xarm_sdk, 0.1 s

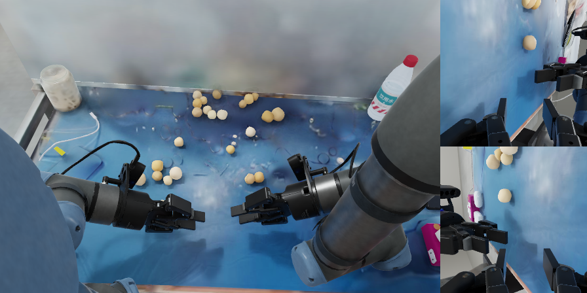R 308 -58 71, -6 88 -46, 4 -46 -89, 40. L 290 38 70, 8 -88 -46, 4 -46 89, 39. Camera 4 3 711, 61 -2 -79, 3 -100 4
right.set_servo_cartesian([308.0, -58.2, 70.6, -117.7, -0.3, 3.8])
right.set_gripper_position(385)
left.set_servo_cartesian([290.4, 37.7, 70.3, 117.7, 0.1, 5.1])
left.set_gripper_position(382)

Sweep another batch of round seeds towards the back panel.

right.set_servo_cartesian([300.5, -58.7, 44.6, -117.8, -0.2, 3.8])
right.set_gripper_position(380)
left.set_servo_cartesian([283.0, 37.3, 44.9, 117.6, 0.2, 5.7])
left.set_gripper_position(384)
